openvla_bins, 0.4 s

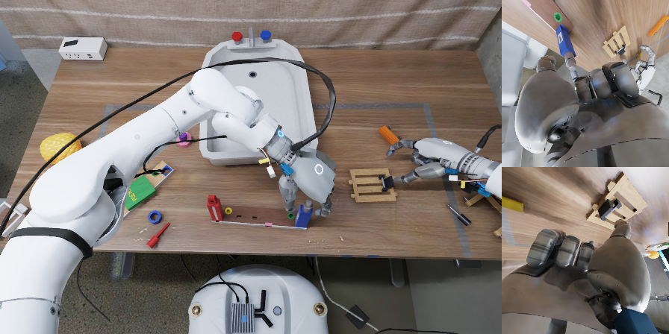R 389 3 867, -44 43 79, 4 89 -46, 65, tips -57 -125 235, -54 -202 235, -20 -142 134, 1 -143 131, 21 -149 123. L 122 96 729, 1 45 89, 100 7 -5, 41, tips -68 140 220, -68 192 221, -32 149 122, -11 151 120, 9 156 112. Camera 845, -1 -46 -89

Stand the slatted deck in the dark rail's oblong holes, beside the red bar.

132 137 125 128 123 132 183 128 128 128 128 128 128 128 128 128 128 128 128 128 128 128 128 128 128 128 128 128 117 128 128 128 128 128 128 128 128 128 128 128 128 128 128 128
